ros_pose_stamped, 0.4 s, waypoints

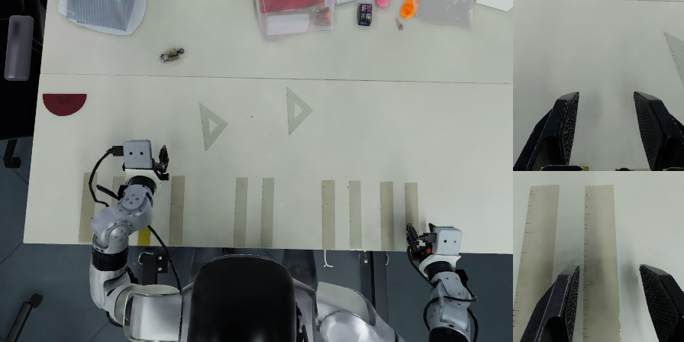R 115 -384 29, 74 -4 -67, -6 -100 -1, 44. L 294 201 69, 77 -2 -63, -2 -100 0, 41. Camera 135 -2 857, 14 -2 -99, -2 -100 2
right_pose: {position: {x: 0.1147, y: -0.3838, z: 0.0289}, orientation: {x: 0.914, y: -0.030, z: 0.405, w: 0.009}}
right_gripper: {position: 0.0445}
left_pose: {position: {x: 0.2935, y: 0.2010, z: 0.0686}, orientation: {x: 0.903, y: -0.007, z: 0.429, w: 0.005}}
left_gripper: {position: 0.0415}

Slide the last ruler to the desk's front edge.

right_pose: {position: {x: 0.1821, y: -0.3952, z: 0.0681}, orientation: {x: 0.903, y: -0.015, z: 0.430, w: 0.003}}
right_gripper: {position: 0.0449}
left_pose: {position: {x: 0.2936, y: 0.2010, z: 0.0687}, orientation: {x: 0.904, y: -0.007, z: 0.428, w: 0.005}}
left_gripper: {position: 0.0420}
